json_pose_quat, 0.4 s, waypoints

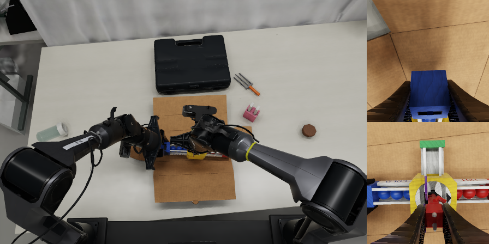R 245 -33 122, 20 5 -98, -4 -100 -6, 17. L 258 73 53, 3 -42 -91, 100 -6 6, 32. Camera -2 1 868, 39 1 -92, -1 -100 -2
{"right": {"position": [0.245, -0.033, 0.122], "rotation": [0.026, -0.994, 0.024, -0.099], "gripper": 0.017}, "left": {"position": [0.258, 0.073, 0.053], "rotation": [0.170, 0.714, 0.666, -0.136], "gripper": 0.032}}

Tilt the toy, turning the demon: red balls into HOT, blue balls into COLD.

{"right": {"position": [0.245, -0.033, 0.121], "rotation": [0.025, -0.995, 0.037, -0.090], "gripper": 0.000}, "left": {"position": [0.259, 0.073, 0.051], "rotation": [0.165, 0.719, 0.661, -0.136], "gripper": 0.000}}
